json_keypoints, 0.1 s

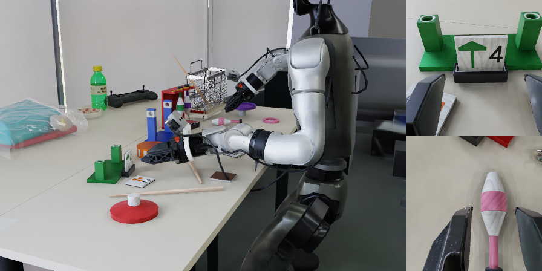R 306 -269 57, 65 25 -72, 38 -92 2, 31. L 339 220 47, 94 22 -25, 22 -97 -2, 57. Camera -159 1178 400, 34 -90 -27, -93 -35 0
{"right": {"points": [228.4, -299.6, 143.4, 296.1, -245.8, 56.3, 315.8, -293.0, 57.5]}, "left": {"points": [225.6, 193.6, 76.5, 347.4, 182.7, 45.7, 330.1, 258.1, 47.5]}}

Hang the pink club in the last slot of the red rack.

{"right": {"points": [226.4, -307.7, 142.9, 288.0, -255.0, 50.9, 307.5, -301.6, 51.1]}, "left": {"points": [225.6, 193.6, 76.6, 347.5, 182.4, 45.8, 330.0, 258.4, 47.7]}}
